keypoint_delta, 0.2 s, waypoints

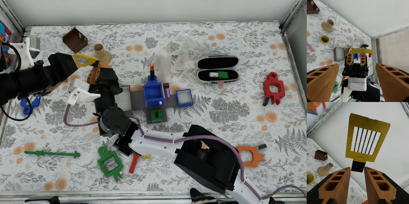R -161 588 378, -20 -22 95, 65 -76 -3, 28. L -222 528 327, 59 56 58, 68 -73 0, 78. Camera 845, -1 91 42, 100 1 0

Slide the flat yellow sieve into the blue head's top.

R500500500509490500491510500 L502487525510521476495520473
